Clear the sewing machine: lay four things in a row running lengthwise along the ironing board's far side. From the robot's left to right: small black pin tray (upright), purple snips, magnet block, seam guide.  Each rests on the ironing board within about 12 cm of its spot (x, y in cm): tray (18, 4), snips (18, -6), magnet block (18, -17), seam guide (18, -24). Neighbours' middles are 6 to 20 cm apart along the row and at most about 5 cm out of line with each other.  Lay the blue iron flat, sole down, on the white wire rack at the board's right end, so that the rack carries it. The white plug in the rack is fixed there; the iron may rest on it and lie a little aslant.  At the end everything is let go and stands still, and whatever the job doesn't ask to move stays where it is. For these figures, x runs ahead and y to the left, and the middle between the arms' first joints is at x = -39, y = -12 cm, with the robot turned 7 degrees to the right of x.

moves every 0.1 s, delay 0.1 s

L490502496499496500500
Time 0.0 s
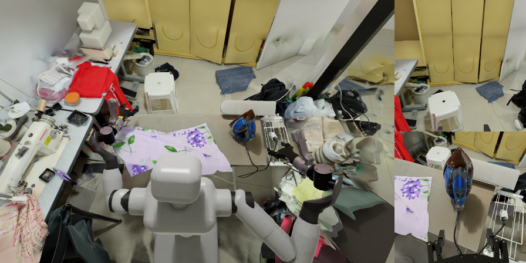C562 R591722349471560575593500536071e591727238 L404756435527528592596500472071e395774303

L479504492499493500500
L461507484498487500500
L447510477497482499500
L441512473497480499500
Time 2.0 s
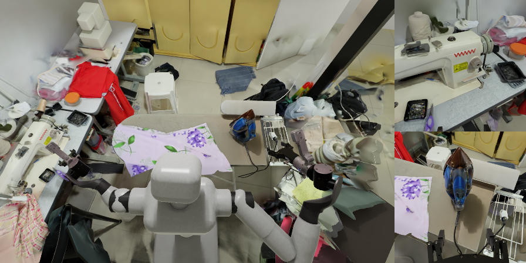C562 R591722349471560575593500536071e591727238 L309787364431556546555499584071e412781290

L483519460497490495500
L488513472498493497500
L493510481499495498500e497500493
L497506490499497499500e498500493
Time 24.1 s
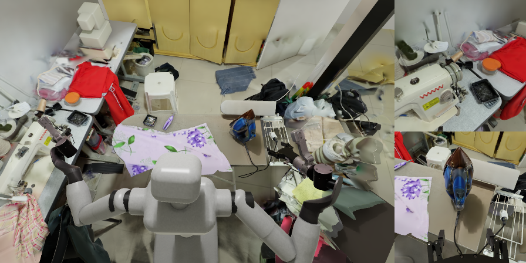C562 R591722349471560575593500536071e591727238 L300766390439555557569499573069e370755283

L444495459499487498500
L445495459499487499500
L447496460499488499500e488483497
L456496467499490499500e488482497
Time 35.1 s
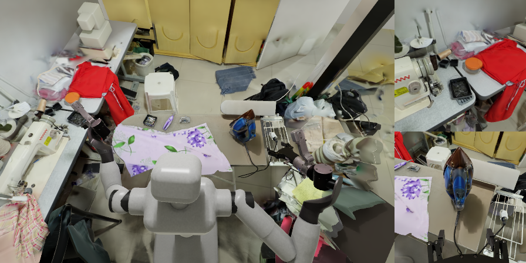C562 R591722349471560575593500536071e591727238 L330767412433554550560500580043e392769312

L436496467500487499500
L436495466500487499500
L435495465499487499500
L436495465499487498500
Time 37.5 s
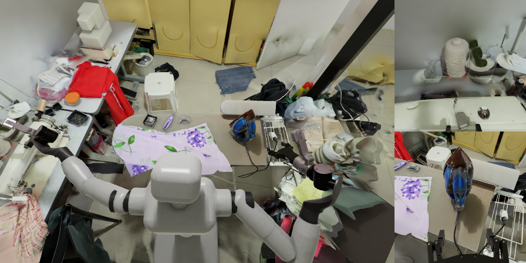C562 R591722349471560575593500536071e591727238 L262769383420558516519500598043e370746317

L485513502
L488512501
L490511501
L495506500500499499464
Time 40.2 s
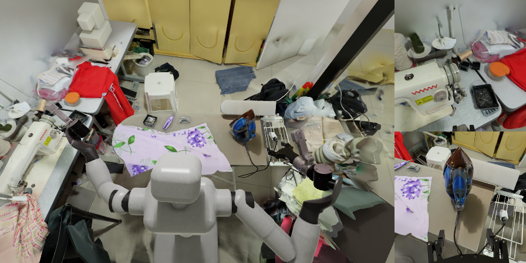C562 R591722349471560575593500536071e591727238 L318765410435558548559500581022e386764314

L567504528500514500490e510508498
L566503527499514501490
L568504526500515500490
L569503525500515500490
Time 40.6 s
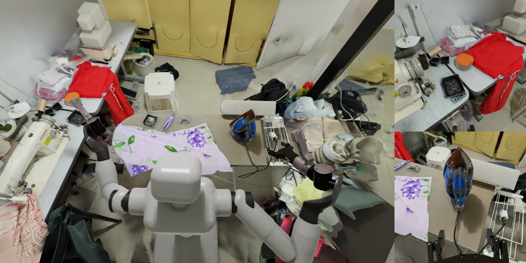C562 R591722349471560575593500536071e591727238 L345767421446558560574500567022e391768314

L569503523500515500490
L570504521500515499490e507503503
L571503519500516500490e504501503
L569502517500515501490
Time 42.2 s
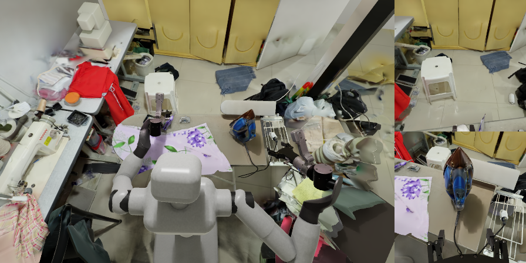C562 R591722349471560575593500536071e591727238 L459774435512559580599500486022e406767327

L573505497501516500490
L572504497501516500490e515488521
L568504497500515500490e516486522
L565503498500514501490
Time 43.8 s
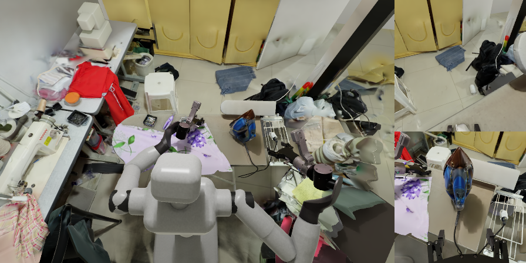C562 R591722349471560575593500536071e590728237 L506790433539559571588500452039e418762338

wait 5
R498510505504500502500 L501491500
R496519510508499503500 L501482500
R490536516515498507500e471531486 L498469495
R487548522521498510500e461539485 L494460491
R486556523521498512500 L488460481501501499519
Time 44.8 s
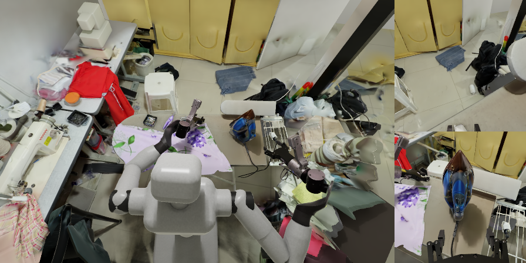C562 R589735356466541585592498538071e582739235 L506780430539559571588500452039e418762337

R485555525521498512500 L482464473501500499519
R488548522518499511500 L483471473500500500521
R489540518515499510500 L487475476500500499512e485499497
R493527513511499506500 L490482484500500499510e482493503
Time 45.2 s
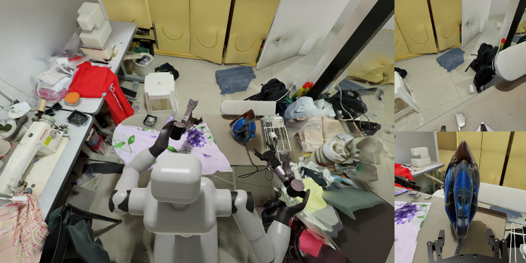C562 R584754365460511591592499540071e570752236 L500768419540559570587498452065e415764335

R495519509507499504500 L491487491501500501505
R498509505504500502500 L496493496
R500503502 L498497499e495497502
Le495497502
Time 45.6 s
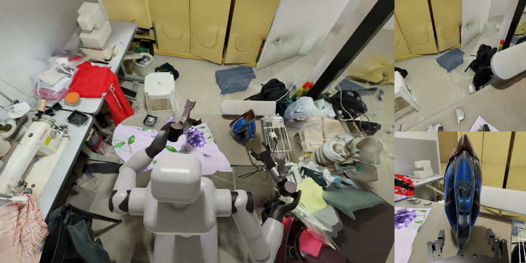C562 R583759367459504591591499541071e568757239 L498765417540559570587499452069e412763335

L498499501
hold
hold
R496502510503500502500
R491503520506500504500
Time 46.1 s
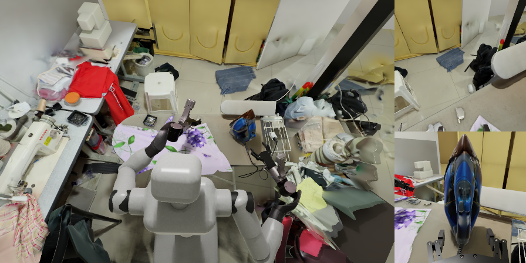C562 R583759368459503591591499541071e568758240 L498764417539559571588500452069e411762336

R487503527508499504500
R486502529509499504500
R487501527508500504490
R489501524507500504490
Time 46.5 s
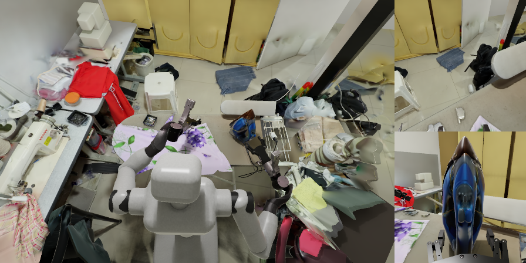C562 R578761379459489591591500541068e567765249 L497764417539559571588500452069e411762336

R491500519505500503487
R493499517504500502491
R496499509502500501460
R498500503500500500460
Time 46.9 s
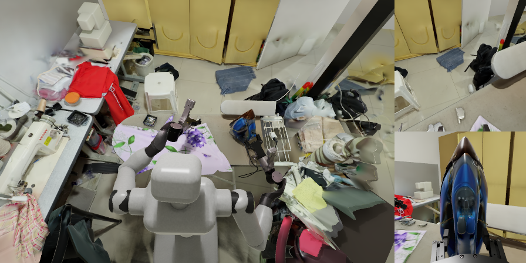C562 R575760385460483590591500541050e566769254 L497764417539559571587500452069e411762336

R499500500500500500469
R500500500500500500478
R500501500500500500478
R500500500500500500478
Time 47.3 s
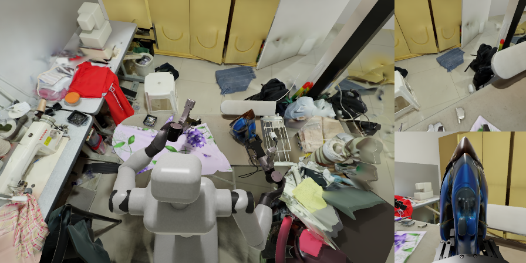C562 R575760386460483590591500541035e566769255 L497764417539559571587500452069e411762336

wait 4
R500492500
R500483500
R499478500
R500473499
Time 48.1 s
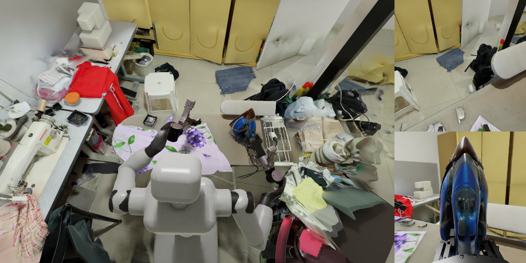C562 R575758386460485591591502541036e567769254 L497764417539559571587500452069e411762336

R500473499
R500476499
R500477499
R500477499
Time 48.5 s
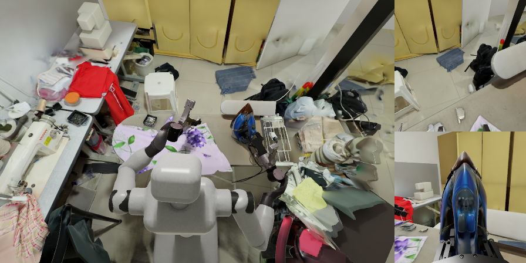C562 R575752386460485590591502541036e568767254 L497764417539559571587500452069e411762336

R502473498500500498490
R503470498497500497490
R508466497494501495490
R512466496492502495490
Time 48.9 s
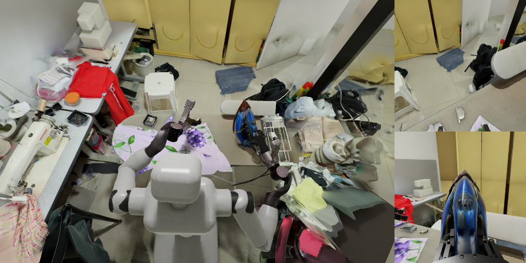C562 R577746386461496592592503539036e573765253 L497764417539559571587500452069e411762336

R521471496492504496490
R528481497492505497490
R541491498489507497490
R548493498488507498490
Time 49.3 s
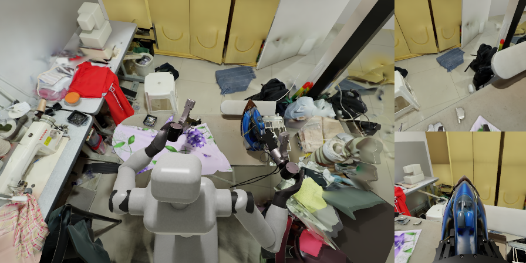C562 R589742384468514594595507531036e581758253 L497764417539559571587500452069e411762336

R552493498487508497490
R551493499487508497490
R550493499487508498490
R550493499487508498490
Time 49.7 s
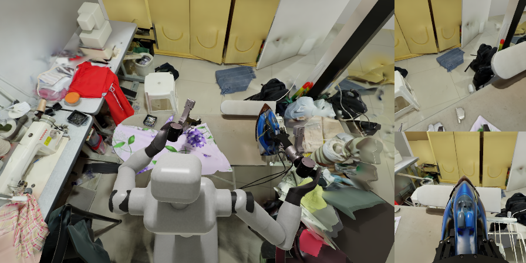C562 R608744383479534592598511519036e590750256 L497764417539559571587500452069e411762336

R550493500487508498490
R550492501487508497490
R542493501489506498490
R534494502491504498490
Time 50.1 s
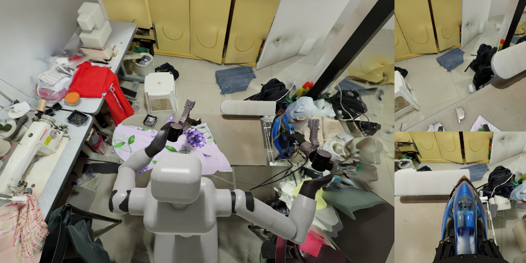C562 R628747382490554583599512504036e600739261 L497764417539559571587500452069e411762336

R524502502493503499490
R519509502494502500490
R509512503496500501490e507482503
R504510503497499500490e505485501
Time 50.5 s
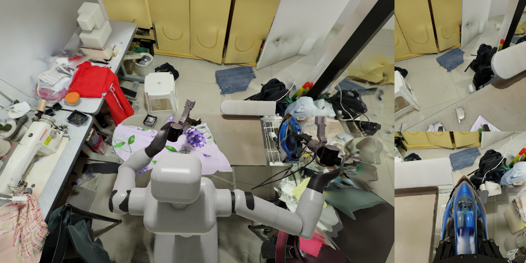C562 R638752381494564576599513497036e604731265 L497764417539559571587500452069e411762336

R500501503
R500494504
R498491505503499499490
R498490505503499500490
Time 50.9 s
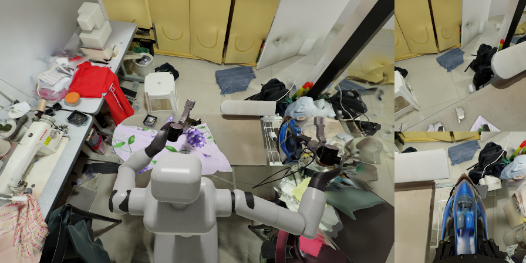C562 R640756381494567574599512497036e605728265 L497764417539559571587500452069e411762336

R497490504
R497490504
R499491504
R499493503
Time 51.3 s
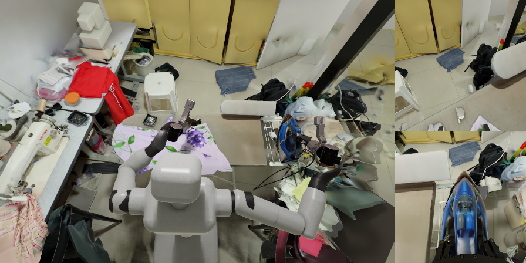C562 R639755381493566574599513497036e605728265 L497764417539559571587500452069e411762336

R499496502
R499498501
hold
hold
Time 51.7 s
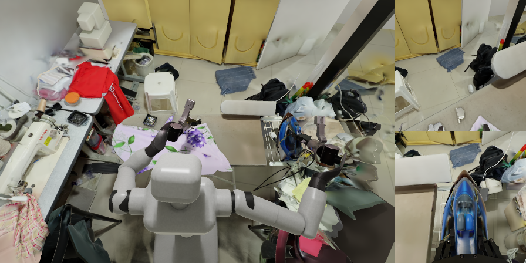C562 R639753382493566575599513498036e606728265 L497764417539559571587500452069e411762336

hold
R501507500497500500490
R501514500495499500490
R501516503493499500490
R501516505492500500490
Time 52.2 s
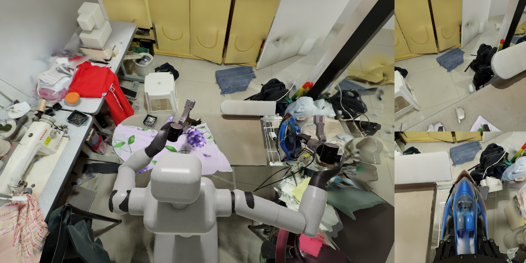C562 R639755382493568573599512499036e606726267 L497764417539559571587500452069e411762336

R500511509491499500490
R500509510491499500490
R500508511491499500490
R501509510490500500490
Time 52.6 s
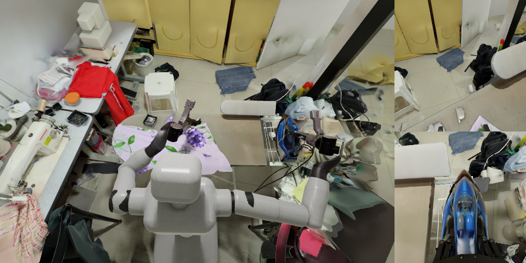C562 R638759387491576564599513499036e609718275 L497764417539559571587500452069e411762336

R501509510490500499490
R502510509491499499490
R502511506492499500490
R503511504492500500490
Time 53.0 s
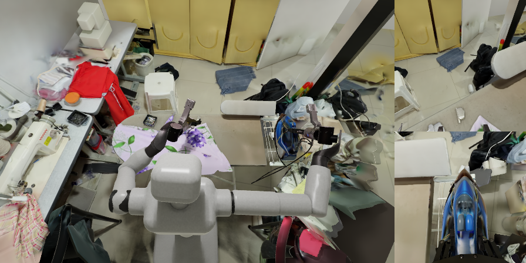C562 R638760392490583555599513499036e611709284 L497764417539559571587500452069e411762336

R503511504492500499490
R503511503493500499490
R503509499495501499490
R504508496497501500490
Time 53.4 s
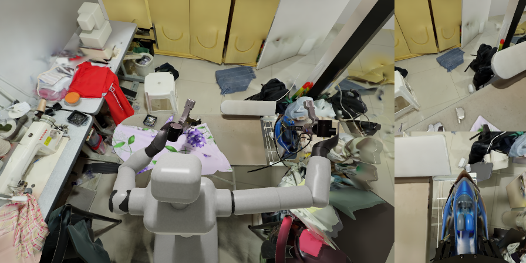C562 R637762395490586550599512500036e610704290 L497764417539559571587500452069e411762336

R504507495
R504507495
R503507495
R503507495
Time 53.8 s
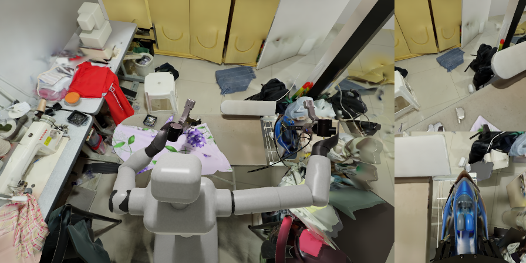C562 R638762395489586550599513500036e610703291 L497764417539559571587500452069e411762336

R503506496
R503505496
R502504497
R502503497
R501503498
R501502498
R501502499
R501501499
hold
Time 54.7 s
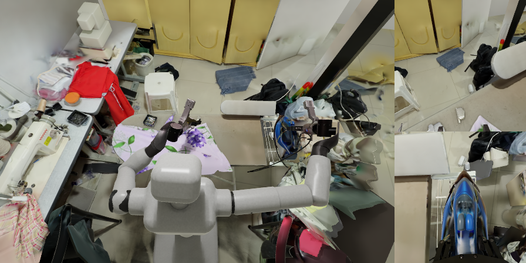C562 R638762395489586549599513499036e610703291 L497764417539559571587500452069e411762336

hold
R500500500500500500509
hold
R500499500500500500521
R498497501500500500521
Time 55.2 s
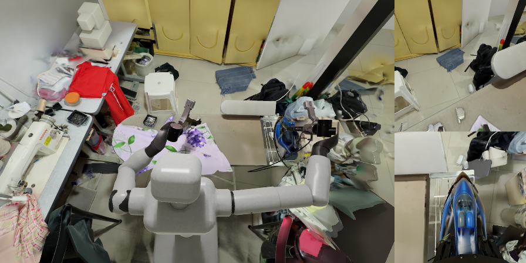C562 R639763394490587548599512499039e610703291 L497764417539559571587500452069e411762336

R500487501501500500521
R502477501501500500510
R504459500505500499513
R506447498508501498509
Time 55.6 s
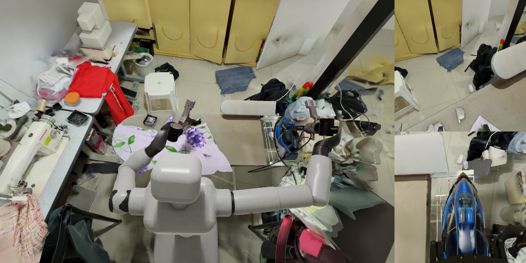C562 R640756393492587549599511498065e610704289 L497764417539559571587500452069e411762336

R504447498512501498506
R503454498514501497500
R501467498511500499500
R499476499508500499500
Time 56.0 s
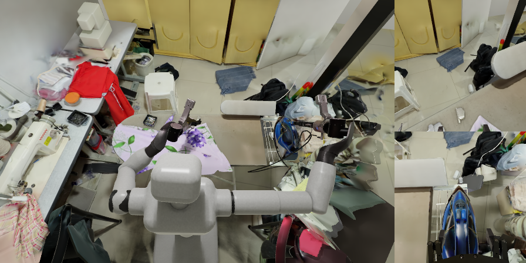C562 R642739391495579561600508498070e611709284 L497764417539559571587500452069e411762336

R499487499504500499500
R499495500
R499498501
R500498501
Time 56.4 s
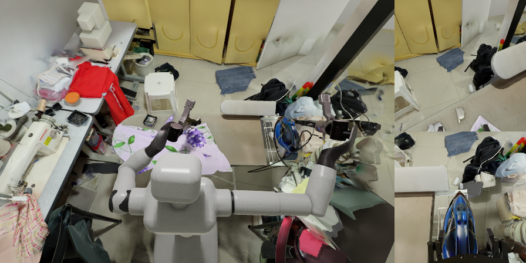C562 R642736391496577564600507499070e611711283 L497764417539559571587500452069e411762336

R500498501
R500498500
hold
hold
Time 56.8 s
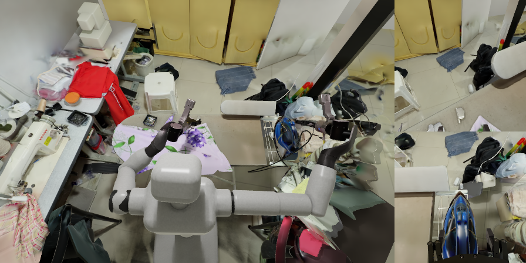C562 R642736391496577564600507499070e611711283 L497764417539559571587500452069e411762336

hold
hold
hold
hold
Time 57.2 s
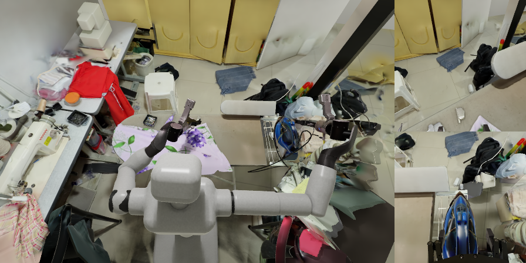C562 R642735391496577564600507499070e611711283 L497764417539559571587500452069e411762336

hold
hold
hold
hold
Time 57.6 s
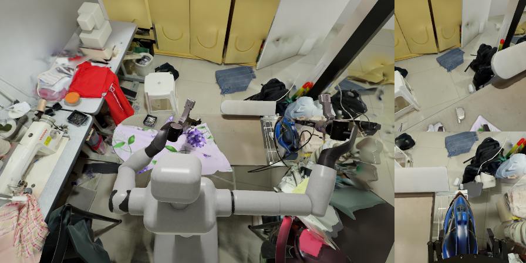C562 R642735391496577564600507499070e611711283 L497764417539559571587500452069e411762336

done
